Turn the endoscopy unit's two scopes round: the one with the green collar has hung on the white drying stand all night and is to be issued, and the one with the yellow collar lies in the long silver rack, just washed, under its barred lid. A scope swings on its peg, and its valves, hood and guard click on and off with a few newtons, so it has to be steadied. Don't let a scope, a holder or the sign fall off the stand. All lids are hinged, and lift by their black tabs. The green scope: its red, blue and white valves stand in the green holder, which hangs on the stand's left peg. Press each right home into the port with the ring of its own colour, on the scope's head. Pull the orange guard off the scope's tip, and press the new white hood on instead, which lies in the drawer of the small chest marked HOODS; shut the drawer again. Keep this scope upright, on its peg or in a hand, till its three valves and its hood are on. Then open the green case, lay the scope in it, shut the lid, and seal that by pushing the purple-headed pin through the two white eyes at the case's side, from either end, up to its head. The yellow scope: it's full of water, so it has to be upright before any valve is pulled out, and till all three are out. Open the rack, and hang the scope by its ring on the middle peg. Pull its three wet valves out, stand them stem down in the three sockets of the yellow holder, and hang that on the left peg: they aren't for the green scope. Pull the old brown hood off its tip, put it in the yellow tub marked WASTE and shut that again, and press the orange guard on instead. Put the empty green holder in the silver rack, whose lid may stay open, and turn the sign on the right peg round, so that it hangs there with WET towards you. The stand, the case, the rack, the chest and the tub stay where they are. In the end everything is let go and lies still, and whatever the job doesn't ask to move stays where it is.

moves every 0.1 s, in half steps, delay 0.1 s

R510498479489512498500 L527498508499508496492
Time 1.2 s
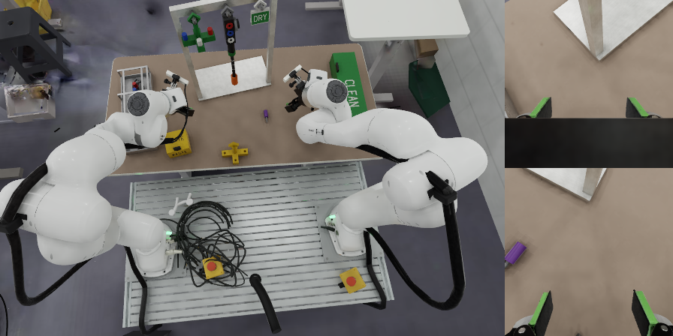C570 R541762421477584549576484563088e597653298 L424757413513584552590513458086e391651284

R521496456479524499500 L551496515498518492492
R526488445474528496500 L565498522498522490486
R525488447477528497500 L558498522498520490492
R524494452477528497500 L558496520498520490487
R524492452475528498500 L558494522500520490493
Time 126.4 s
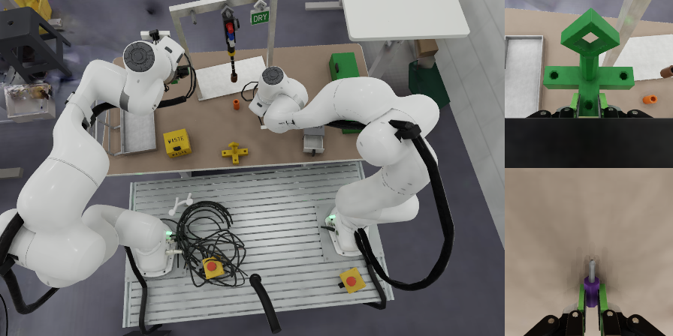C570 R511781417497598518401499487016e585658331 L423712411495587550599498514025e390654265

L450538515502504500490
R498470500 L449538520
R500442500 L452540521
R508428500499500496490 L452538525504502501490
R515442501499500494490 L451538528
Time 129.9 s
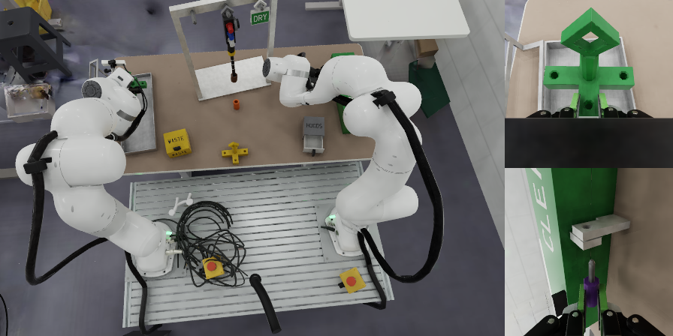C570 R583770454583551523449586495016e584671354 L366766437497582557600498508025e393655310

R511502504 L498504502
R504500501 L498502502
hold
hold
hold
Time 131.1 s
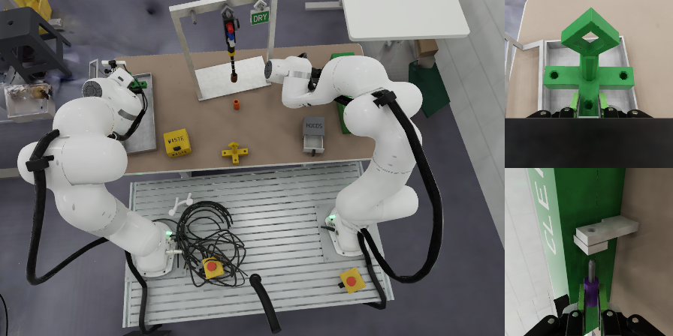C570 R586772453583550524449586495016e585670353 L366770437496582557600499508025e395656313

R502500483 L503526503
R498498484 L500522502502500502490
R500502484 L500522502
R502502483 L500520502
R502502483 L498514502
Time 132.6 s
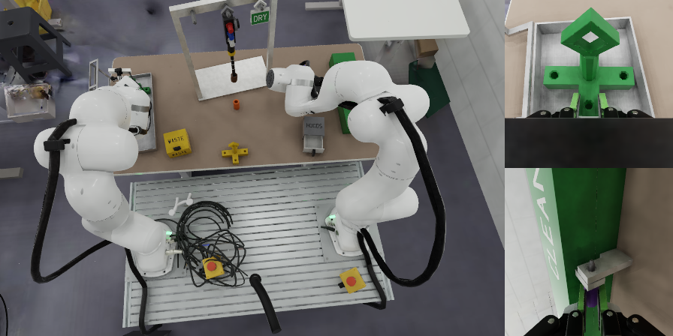C570 R586771445583550524449586495016e586667348 L366778437496581558600500508025e398659321

R502502498
R502504498
R502502498
R502502498
R502502498
R502502498
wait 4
R500502498498500498514 L500500500500500500519
R500502498498500498507 L500500500500500500519
R500502500500500500507 L500500500500500500519
R497494507 L502500502500500500511
R482484502 L503476487
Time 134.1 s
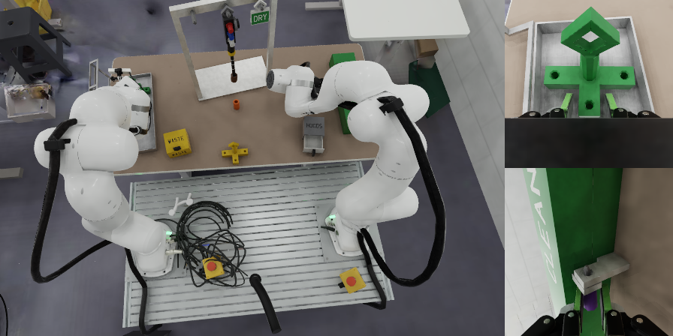C570 R586772444583550524449586495022e585666348 L366777437495581558600500508044e396658317

R470478494 L502452473
R464474488500502500500 L510440465503502495500
R469474482500504502500 L519448465506502490500
R479476470501514506500 L531464483511504487500
R489484478501512504500 L529480493510504490500
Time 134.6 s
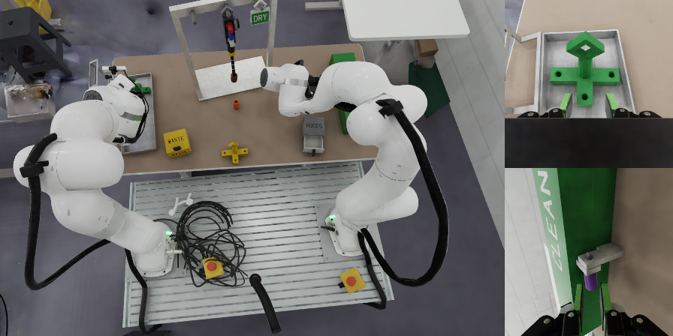C570 R579767440583552520447585498022e584665346 L369766432500578562600494507044e392654307

R489484472501516504500 L539478499517506486500
R490484457504526509500 L549470499522508481507
R485474444505532511500 L563460498529512475507
R485468444505530511500 L563460496529510475508
R487476443503532512500 L554466494526508478500
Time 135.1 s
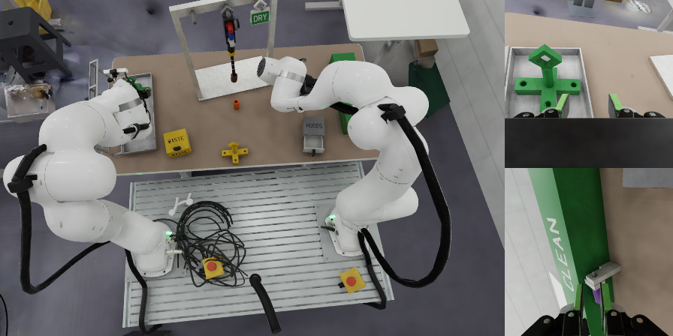C570 R576761427581559501441579516022e584663341 L384757432520561577597474496052e389652298

R488478445503532512500 L553468490524510478505
R488474445503532512500 L555464488523512476500
R487474443505530511500 L552464484521512475505
R487474443505530511500 L550462485521512475500
R492486467536548498500 L549462483519514475500
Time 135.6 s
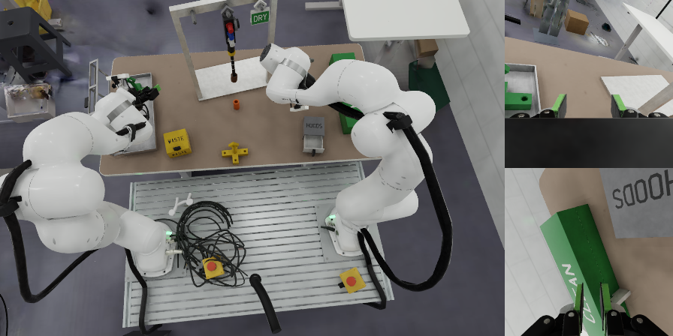C570 R573755413572567482441573534022e585661337 L397749430537541583588457481059e385652290

R498498492564564485500 L547464479519514475500
R498508502542540488500 L525478484511508485500
R498502502544542488500 L525476482509510486500
R500496502568560483500 L539464481512514479500
R498498500544540488500 L530478481509512484500
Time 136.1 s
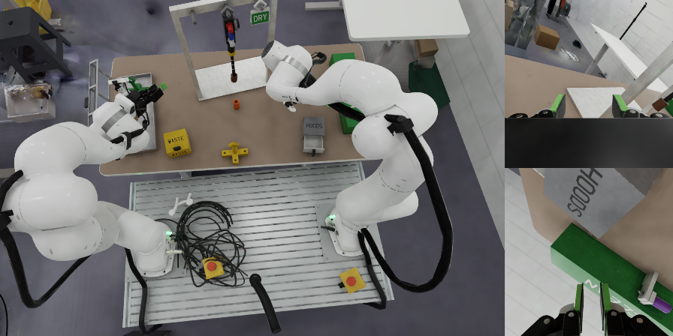C570 R573755412571568482485540590022e584660335 L407740425553521582576445465059e383652285

R498500498546542487500 L524480478509510484500
R500498502566562483500 L538464477511516477500
R498500500542540488500 L528476477509512484500
R496500499546542487500 L523478474507512484500
R500498500566562483500 L539462473509516477500
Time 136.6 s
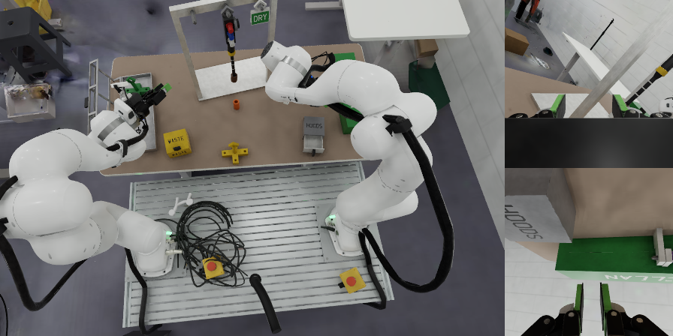C570 R573755412572568483526498597022e584660335 L414734422562507578564438455059e381652282

R500498500544540488500 L527474475507514484500
R496498499544542488500 L521478477507512486500
R498498498566560483500 L537462473511516477500
R500500500543540490500 L528476477509512484500
R498500500544542488500 L524482478507512484500e488502509
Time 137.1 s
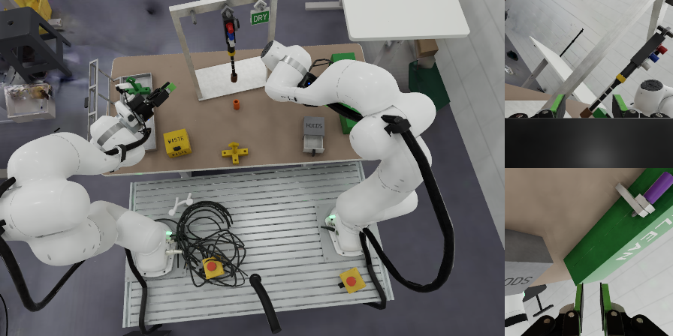C570 R573755412572567483562447558022e583660335 L422726416571488569545432442059e379652283

R498500500566562483500 L537464473509518477500e489502513
R498500500544540488500 L526476478507514484500
R489506472514514509500 L505500493466512467500
R483512444506510525500 L500500498431520442500
R486512427507512531500 L502496498424522435500
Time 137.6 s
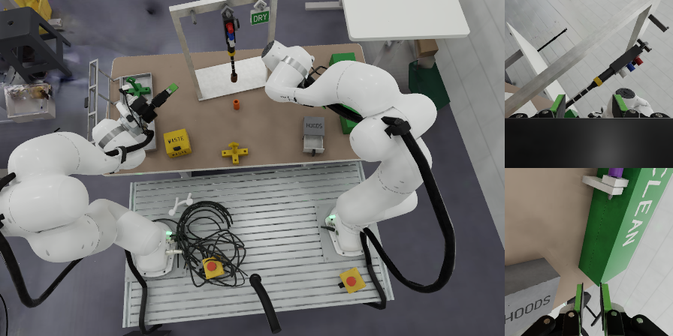C570 R571757406565573481575439524022e584658329 L426723413574480564514411456059e378652284

R486512429507510529500 L502496498424522435500
R483518432505510530500 L501496496423524433500
R483516434505510530500 L501498496423524433500
R483514434507512529500 L501498496423524433500
R483516434507512529500 L503498497421524432500
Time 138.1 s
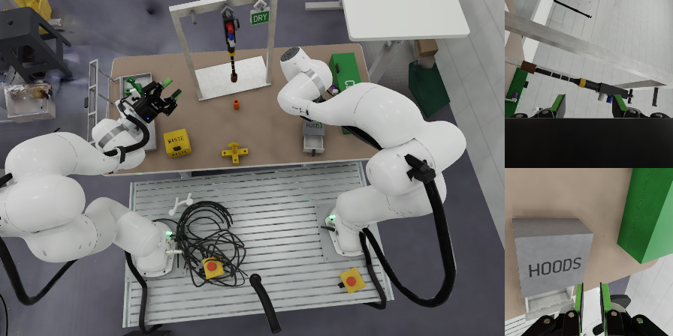C570 R566760388541589479591460511022e590654306 L427723412574480564453416528059e376653284

R483516432507510531500 L503498497421524432500
R483514432507510531500e541508411 L502498498421524432500
R484512438506508527500e543512420 L502496498454514461500
R487510450503506522500 L501496496490504492500
R487510462502506518500 L501498496
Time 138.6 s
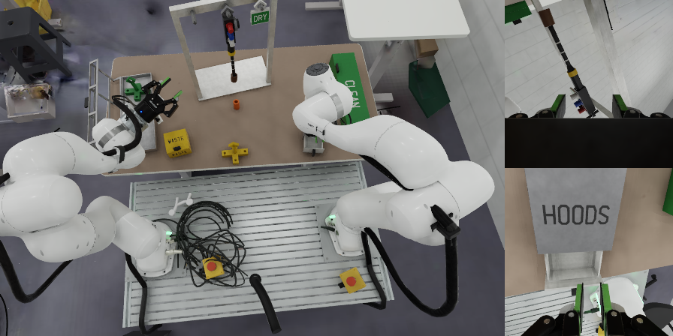C570 R562764371515597481599485501022e598655284 L427722413574480564434465566059e375653284

R491504479503504512500 L503500495
R494504481504502509500 L503500495
R491502479502502510500 L503500495
R493504479502502510500 L501500496
R495502485502502508500
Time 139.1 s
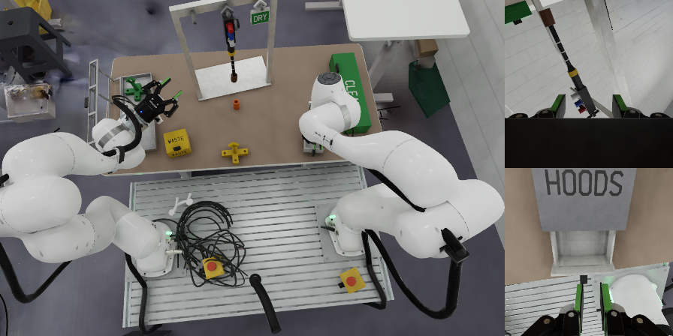C570 R560765366506598483600493497022e602658276 L427722412575480563434465566059e374653284

R495502487502502508500
R495502487502502508500
R495502485502502508500
R493502485501502506500
R496502493
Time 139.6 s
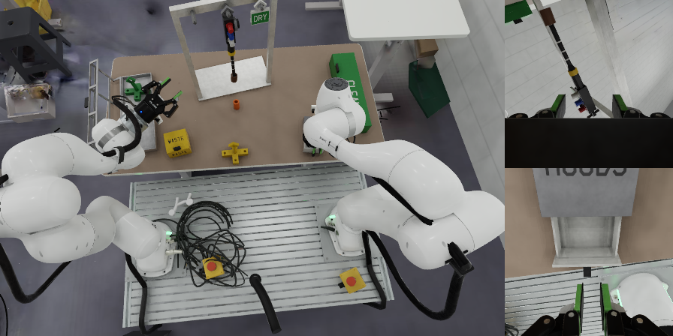C570 R559766363501599484600498495022e604660272 L427722412575480563434465567059e374653284

hold
hold
hold
hold
hold
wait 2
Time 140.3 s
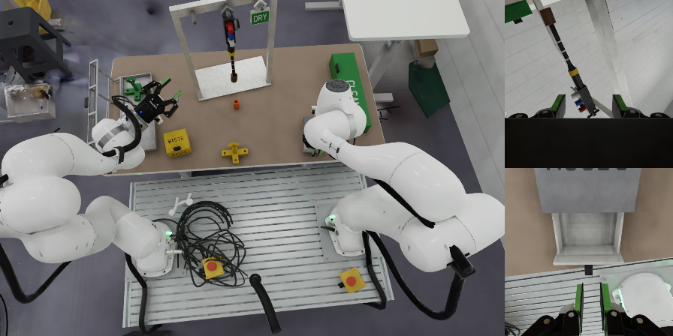C570 R559766363500599484600499495022e605660272 L427722412575479563434465567059e374653284

hold
R498520498
R498540498
R496550501
R495544505
R497522521
R500508535
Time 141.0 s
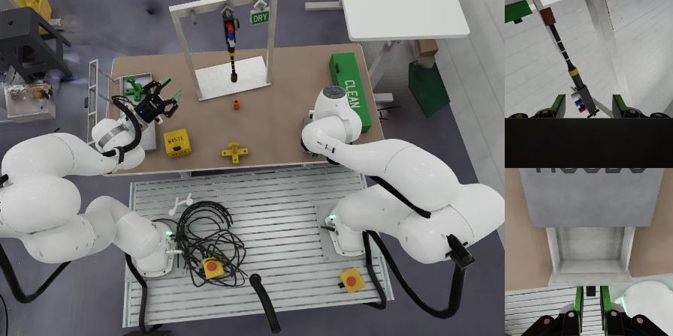C570 R558775365500599484600499495022e602657278 L427722412575479563434465567059e374653284

R503498542
R503498542
R503500542
R503500542
R503500542
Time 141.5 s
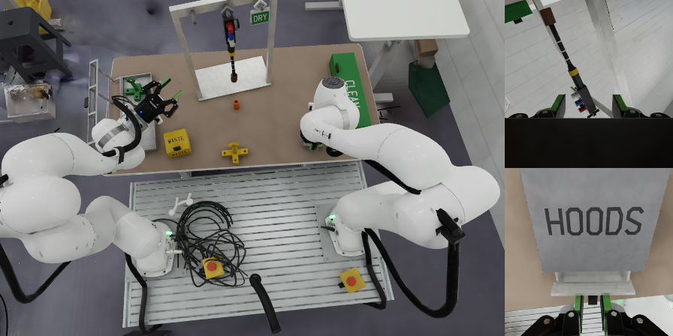C570 R559775374500599484600499495022e599655286 L427722412575479563434465567059e374653284

R505500542
R502472518
R501444494
R484436473503498495506
R467452471506496488506
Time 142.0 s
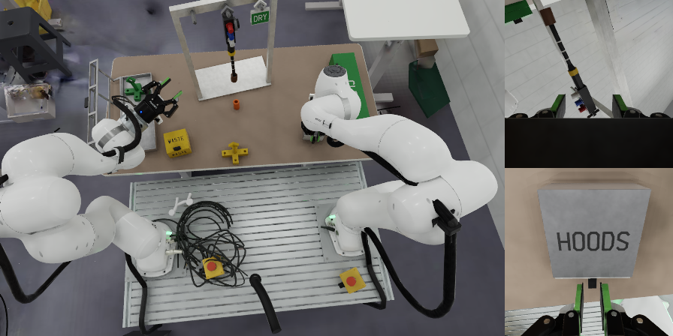C570 R558766377501599485600499496023e598654288 L427722412575479563434465567059e374653284

R447484473508492480509
R439494477507492478500
R437500475509492477500
R440500479509492477500
R439498477509492475500
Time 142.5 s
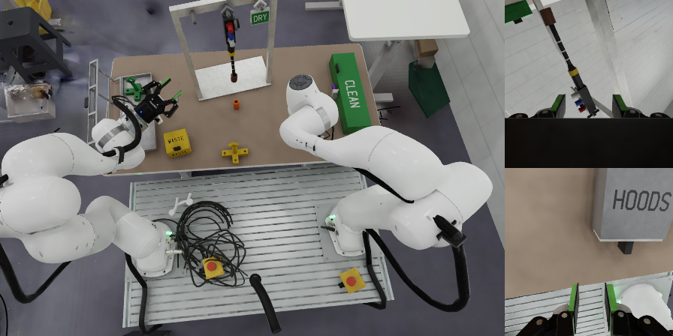C570 R541764369522597495597478504033e595655286 L427722412575479563434465567059e374653284

R437498477509492477500
R436498480510492479508
R438500479512492481508
R442500480511494483507
R440500481512494491500
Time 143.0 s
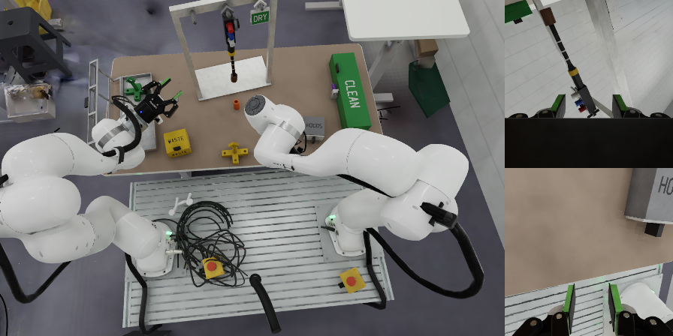C570 R526764364537593506592463508041e589654293 L427722412575479563434465567059e374653284

R439500483515494495500
R449502485514494497500
R447506485515494501500
R442506491518494506500
R452506486513496505500
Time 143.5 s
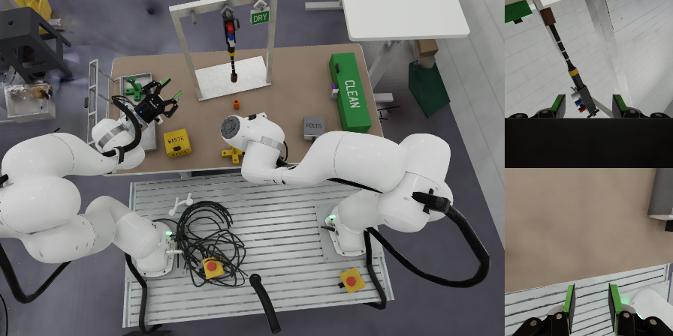C570 R511764360536591522592462508041e585654297 L427722412575479563434465567059e374653284

R454508486515496511500
R441508493520494518500
R459508489515496511500
R462510488515496513500
R444508496520494524500
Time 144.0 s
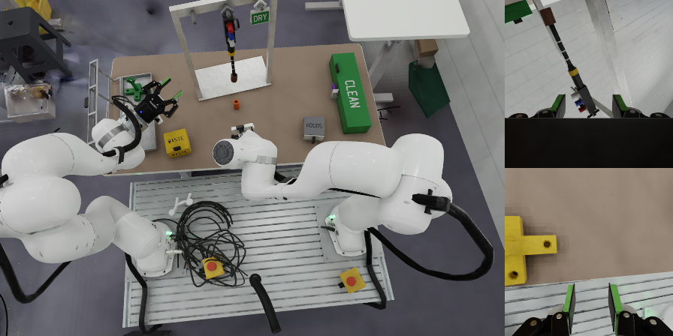C570 R496766357521590537596475507041e584654296 L427722412575479563434465567059e374653284

R461510490516494517500
R475508489513498513500
R461502499514498517500
R457510491516494517500
R482510494508498508500
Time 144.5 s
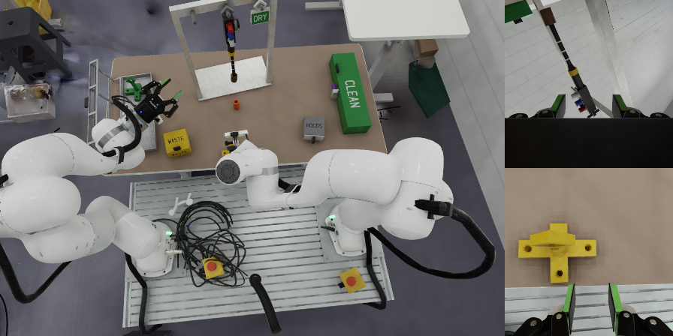C570 R487768354507587549599487509041e584654294 L427722412575479563434465567059e374653284

R482504502506498509500
R478502501508498508500
R478506495508498508500
R485506495506500507500
R485504499506498507500
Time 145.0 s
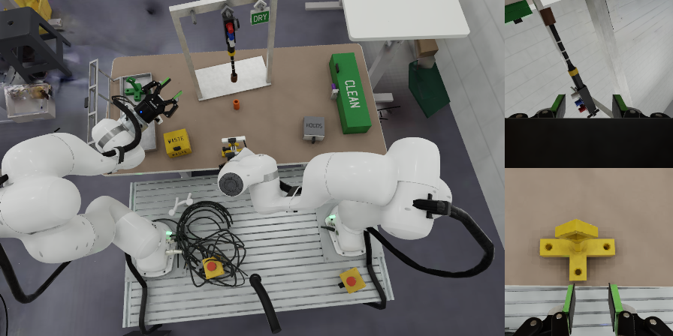C570 R481768354499584555599495510041e583655294 L427722412575479563434465567059e374653284

R487506497506498507500
R487506497506498507500
R485504499505498505500
R490504500
R496502501
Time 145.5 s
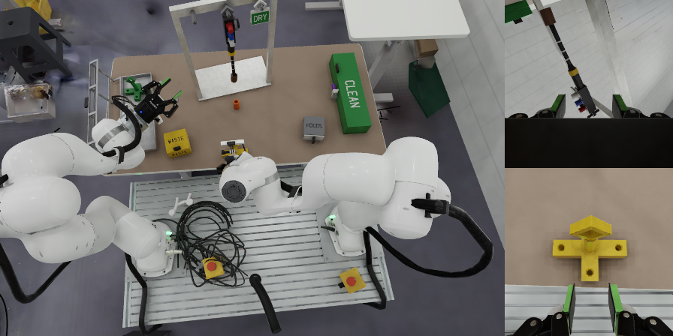C570 R479769353495581558599499511041e582655295 L427722412575479563434465567059e374653284

hold
hold
hold
R498516511
R497534523
R496546530498502500500
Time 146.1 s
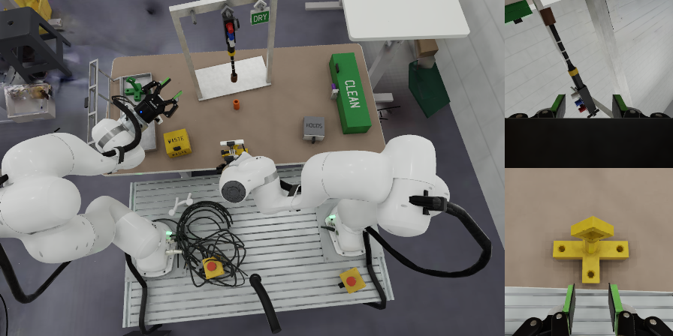C570 R479774356495581558599498511041e580655300 L427722412575479563434465567059e374653284

R492542527
R494528518
R497522513
R498510509502502500460
R499504504502502500460
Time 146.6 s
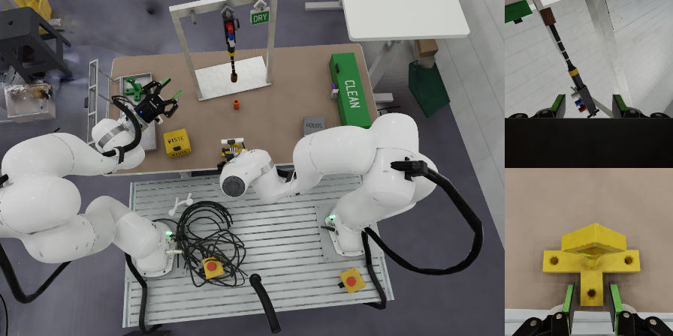C570 R478780360495582558599499510038e576656311 L427722412575479563434465567059e374653284

R498498500500500500462
R500500500500500502472
R500500502500500500475
R502500502500500500475
R500500500500500500475
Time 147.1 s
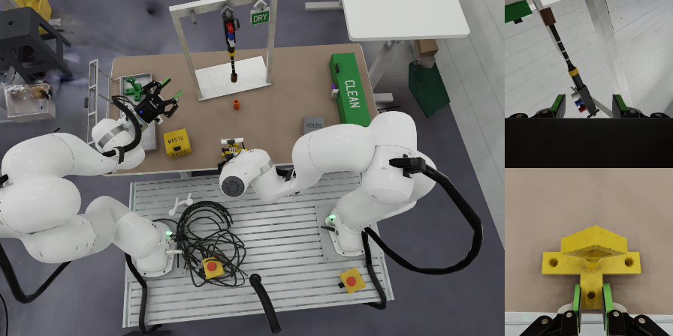C570 R478779360495582558600499510025e577656308 L427722412575479563434465567059e374653284

hold
R500470500
R498440500
R498424509
R497436513
R494446528498498498490
R488440538498496500490
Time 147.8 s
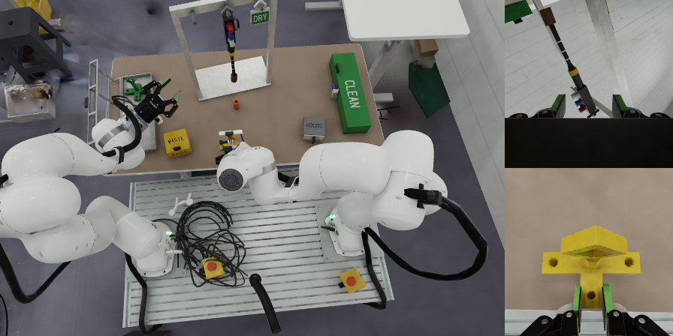C570 R477764364495581558599499510025e581655298 L427722412575479563434465567059e374653284

R487440534500496500490
R489442531
R489442531500496498490
R489440533
R491440533500498500490
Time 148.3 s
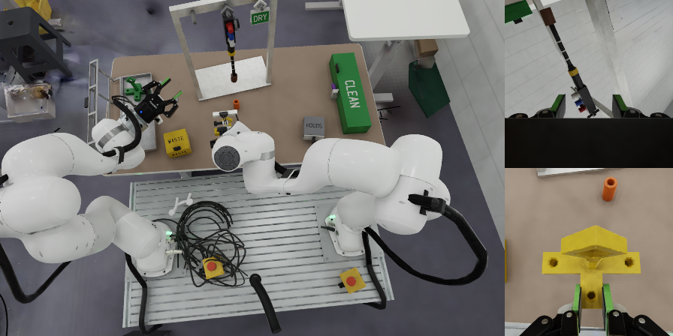C570 R473748373493581558599499514025e583654296 L427722412575479563434465567059e374653284

R489442533500496500490
R489442533
R489442533498498498490
R489442531498496498490
R487442534
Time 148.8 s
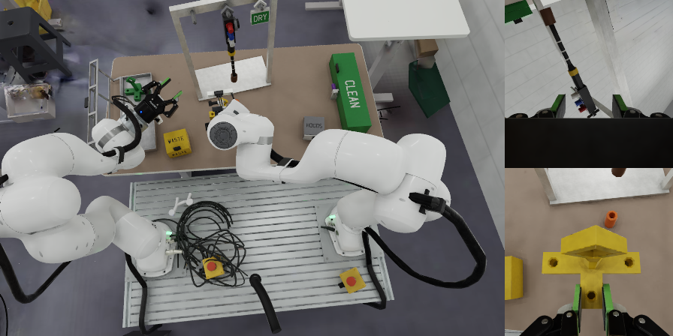C570 R470730383490581558598499517025e583654298 L427722412575479563434465567059e374653284

R488444536500498498490
R487444534500496498490
R486442536
R490442535498498500490
R487442534498496498490
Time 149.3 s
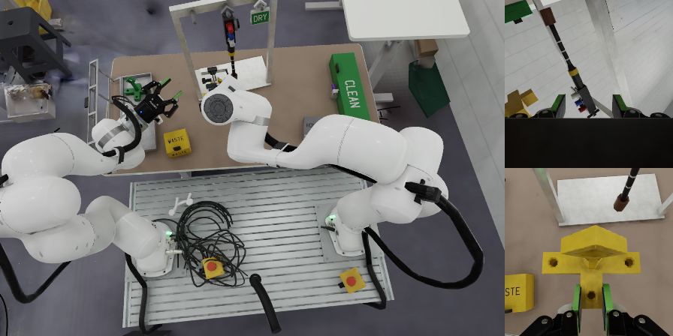C570 R467717392489581558598499520025e582654303 L427722412575479563434465567059e374653284

R487442534
R485444534500498500490
R484444537500496500490
R484444538
R484444538500498498490
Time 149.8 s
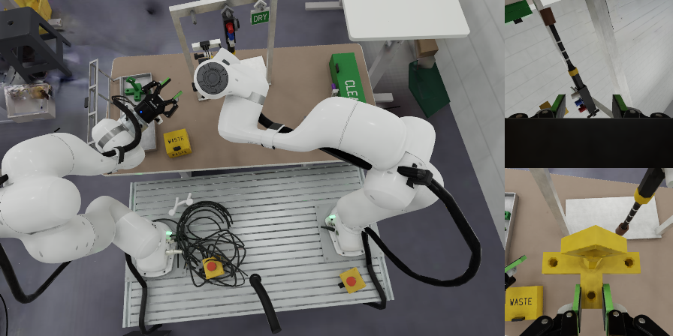C570 R463700402487581557597500523025e579656313 L427722412575479563434465567059e374653284

R480444537500496498490
R475446534
R473446537
R472448537500498498490
R483470522
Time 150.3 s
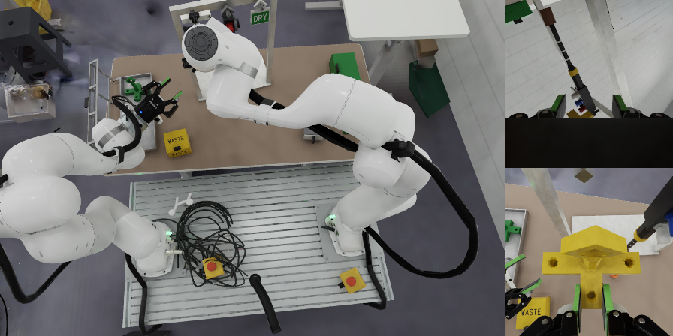C570 R458687411486581557597499525025e575658323 L427722412575479563434465567059e374653284

R497492507
R503502497
hold
hold
hold
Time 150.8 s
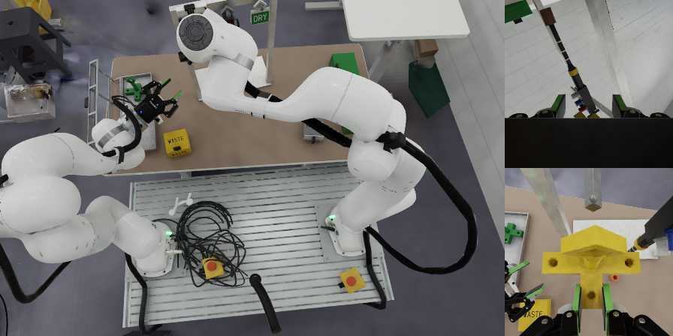C570 R457686412486581557597499525025e572660327 L427722412575479563434465567059e374653284

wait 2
R496504517
R491508533500498500490
R490506537
R492500527
R495494515
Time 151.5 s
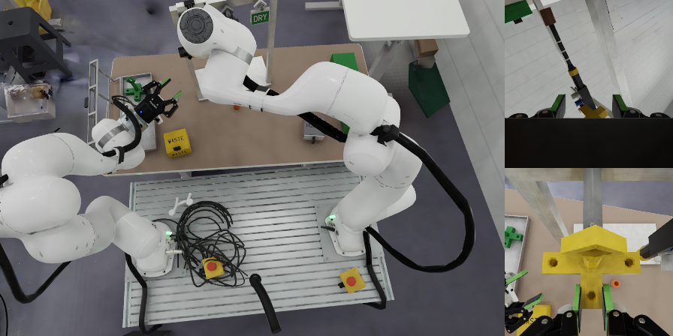C570 R456687418485581556596499526025e570662331 L427722412575479563434465567059e374653284

R496496517
R495500524
R495500524
R499498513
R498496509
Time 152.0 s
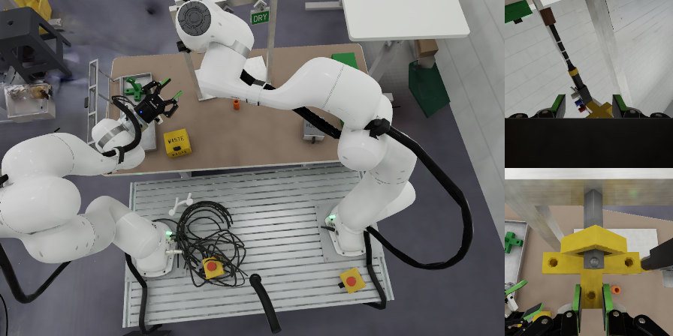C570 R455687423485581556596499526025e568665335 L427722412575479563434465567059e374653284

R498498511
R495500515
R498504509
R500506500
R502508498
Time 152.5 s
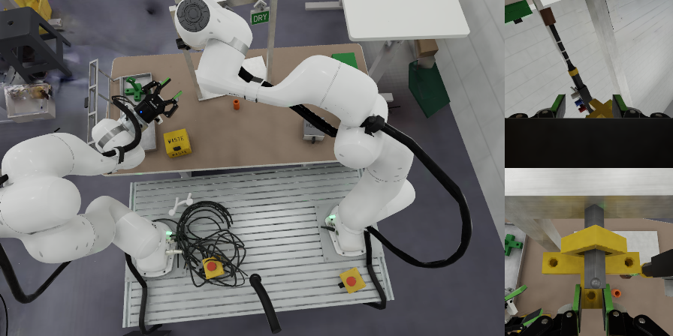C570 R454688425486582556596499527025e567666336 L427722412575479563434465567059e374653284

R502508500
R502504502
hold
hold
hold
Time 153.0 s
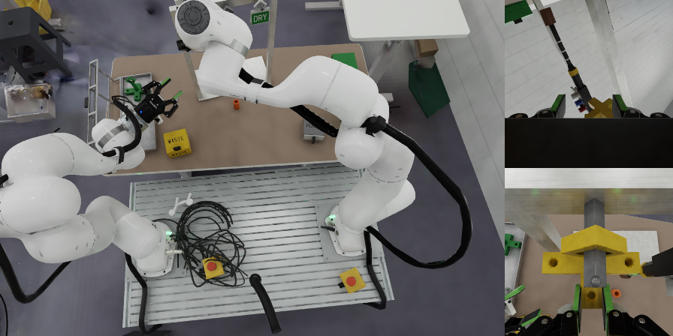C570 R454689425486581556596499526025e567665336 L427722412575479563434465567059e374653284

R500502500500500500519
R500500500500500500519
R500500500500500500519
R500500500500500500512
hold
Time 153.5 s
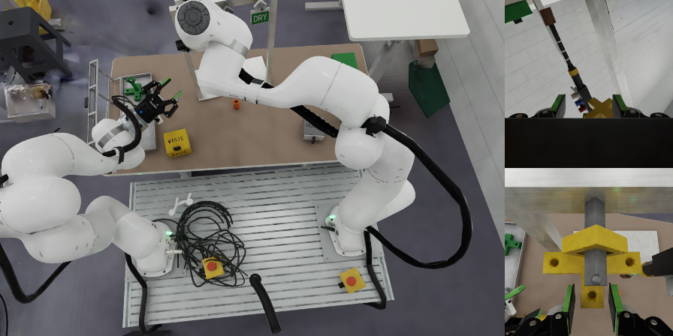C570 R454689425486581556596499526044e568665335 L427722412575479563434465567059e374653284

hold
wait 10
R505490478 L525490509492502494500
R513478456 L549480518485504489500
R526474453499496504500 L565476524485504489500
R535484465498494509500 L559478524485504489500
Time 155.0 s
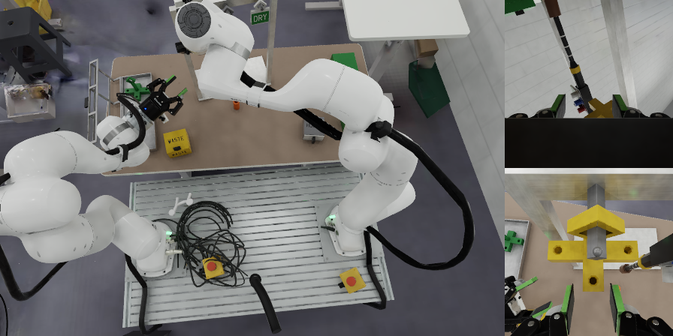C570 R456685417484581556596500527044e571662329 L436719414575479563434475571059e375653285

R549500491496488517488 L556482520485504487500
R554506494495482522488 L559480524485504489500
R562502500491482523483 L559480526485502489500
R555500500488482521493 L557480526485502489500
R547492508484480520494 L558482528488502492500
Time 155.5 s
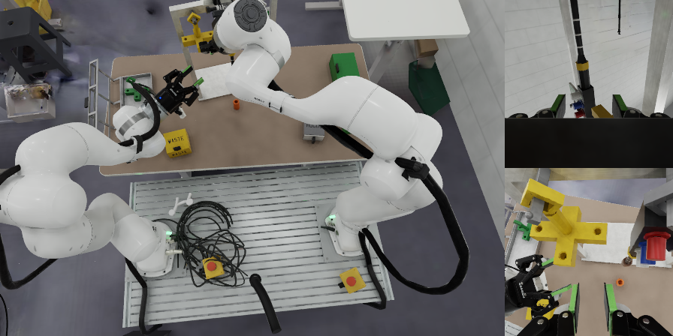C570 R471683417460580545589522541025e583654312 L452712420575479563435494576059e380652289

R549490516482482519500 L557484532490502494500
R545486518477482516500 L554486537493502495500
R543484517474480514500 L552488539495502497500
R521486510509450494500 L551488544
R502496502546420477500 L551488546
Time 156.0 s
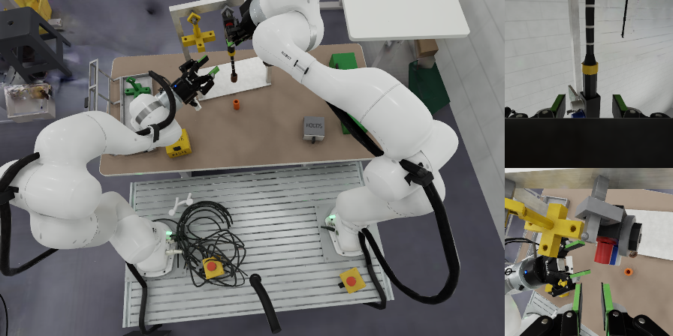C570 R482680423446580526574532559025e586654310 L465708428575479562436500577059e387652296

R488504491556418475500 L549490542
R499502496550428478500 L539492536
R505502503535450484500 L529496526
R497502497533448484500 L523498521
R497502497539442481500 L521498520
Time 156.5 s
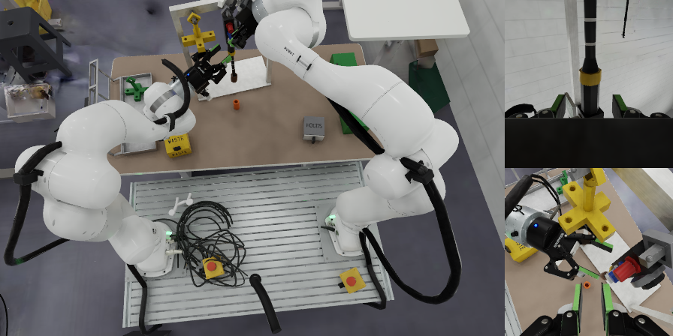C570 R481680421445579526519482597025e586654311 L474705436575479562436500577059e395653302

R500502500533450484500 L520498518
R500504500519472492500 L513500511
R498504498515476493500 L508500508
R497502497522468489500 L509500510
R499500496524466488500 L513500513
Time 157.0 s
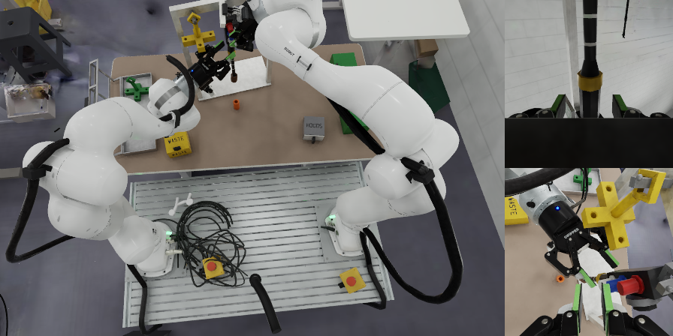C570 R481680422444579525488462592025e587654311 L477705438575479562436500577059e398653304

R500502498522466489500 L515500513
R500504498522466489500 L513500511
R498502498537444483500 L508500506500498500460
R498502498550424476500 L505504505500498500460
R500504500531452485500 L504504501500500500460
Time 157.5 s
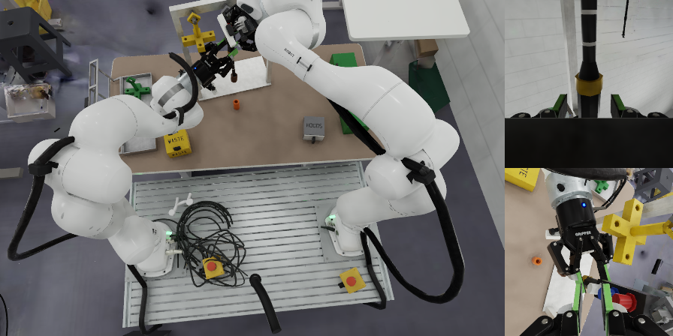C570 R481680422444579525441441556025e587654310 L479704440575479563436500576041e400654305

R500502498533450484500 L502504502498500500460
R497502497548426479500 L502502502500500500463
R498502498531452485500 L502502502500500500473
R500502500533448484500 L502502502500500500473
R495502497554422475500 L502502502500500500473
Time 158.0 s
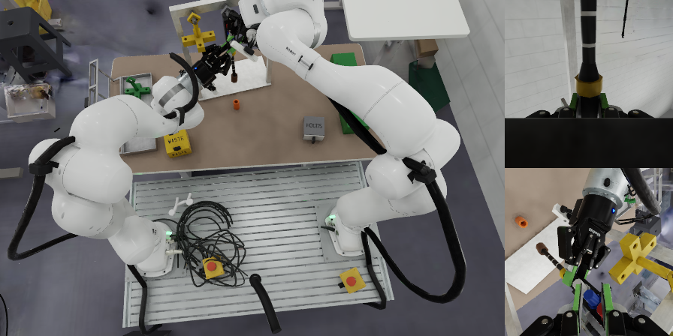C570 R481680422445580524417445493025e587654310 L479704440575479563436500576026e400654305

R498502498533450484500 L500502500
R500504500509486496500
R495502497
hold
hold
